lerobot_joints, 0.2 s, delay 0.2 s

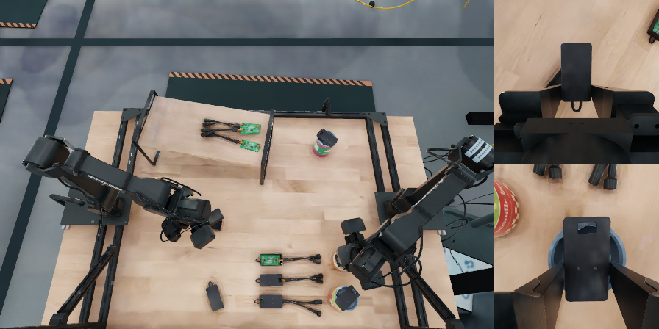R joints 45 79 43 -47 5 31, -152 -281 70, -3 16 -99, 98 22 1, 34. L joints -12 83 46 -31 -7 136, -53 151 83, 2 -39 -92, -85 -49 19, 35. Camera -301 31 1027, 42 0 -91, 1 -100 1
{"right_j1.pos": 44.7, "right_j2.pos": 79.0, "right_j3.pos": 42.9, "right_j4.pos": -46.5, "right_j5.pos": 5.4, "right_j6.pos": 31.5, "right_grip.pos": 43, "left_j1.pos": -12.2, "left_j2.pos": 82.9, "left_j3.pos": 45.8, "left_j4.pos": -30.6, "left_j5.pos": -6.7, "left_j6.pos": 135.8, "left_grip.pos": 44}

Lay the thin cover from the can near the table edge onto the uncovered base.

{"right_j1.pos": 44.7, "right_j2.pos": 79.0, "right_j3.pos": 42.9, "right_j4.pos": -46.5, "right_j5.pos": 5.4, "right_j6.pos": 31.5, "right_grip.pos": 0, "left_j1.pos": -15.5, "left_j2.pos": 72.1, "left_j3.pos": 36.1, "left_j4.pos": -13.1, "left_j5.pos": -11.0, "left_j6.pos": 100.2, "left_grip.pos": 0}
